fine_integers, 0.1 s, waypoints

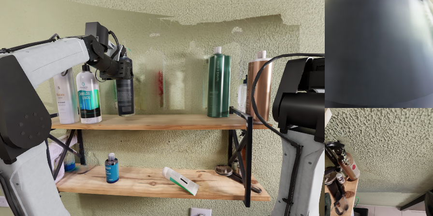R 272 -511 309, 83 -2 -56, -2 -100 0, 98. L 404 161 482, 94 -23 -25, -23 -97 0, 71. Camera -234 5 444, 99 -1 -16, -1 -100 -2
27173,-51123,30949,27664,-310,14676,9820,40423,16097,48172,23649,-2833,18233,7114

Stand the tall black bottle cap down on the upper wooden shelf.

27174,-51120,30957,27662,-307,14679,9820,40652,16063,49280,23435,-2815,18515,5624
